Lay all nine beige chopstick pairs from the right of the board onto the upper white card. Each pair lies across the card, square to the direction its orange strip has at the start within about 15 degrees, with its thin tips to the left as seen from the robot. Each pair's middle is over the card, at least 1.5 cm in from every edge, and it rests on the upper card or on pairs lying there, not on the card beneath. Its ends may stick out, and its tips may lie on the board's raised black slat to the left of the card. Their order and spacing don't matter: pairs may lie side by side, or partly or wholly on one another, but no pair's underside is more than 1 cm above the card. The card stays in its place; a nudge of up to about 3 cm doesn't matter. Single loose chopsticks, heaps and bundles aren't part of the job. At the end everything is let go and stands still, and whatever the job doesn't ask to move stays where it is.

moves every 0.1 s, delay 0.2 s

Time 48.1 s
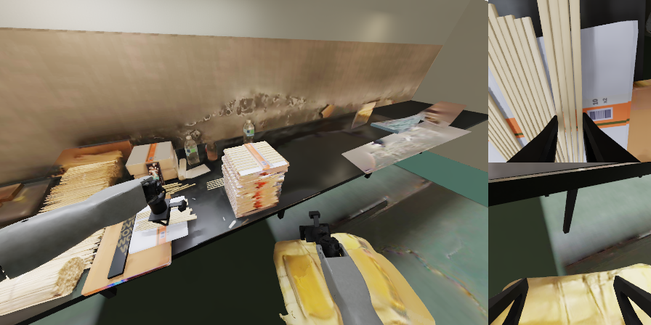C535 R585683365507560579599487500089e578655214 L412657352499600500524500403026e369577257 E500536

L494504495500495499500
L493504494499495500500
L494503495499496500500
L496504497500496500500
L496505498500497500500
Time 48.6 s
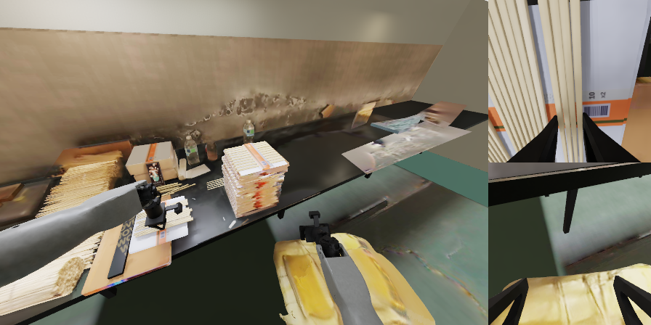C535 R585683365507560579599487500089e578655214 L409659350500600500531500405026e367578254 E500536

L498504497
L499501498
L499500500
hold
hold
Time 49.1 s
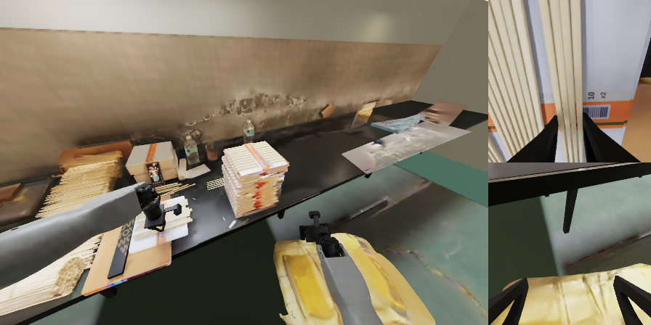C535 R585683365507560579599487500089e578655214 L408661349500600499534500406026e367578253 E500536

hold
L500500500500499500519
L500499500500499500519
L500500500500499500512
hold
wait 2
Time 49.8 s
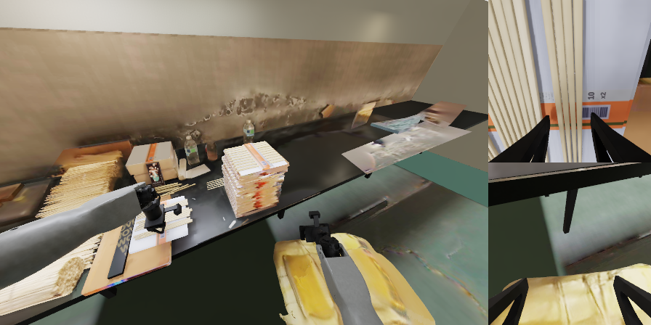C535 R585683365507560579599487500089e578655214 L408661349500600499535499406043e367578253 E500536

hold
L500492500
L500485500
L499471500
L499458502
L498452504
L498452504
L499464502
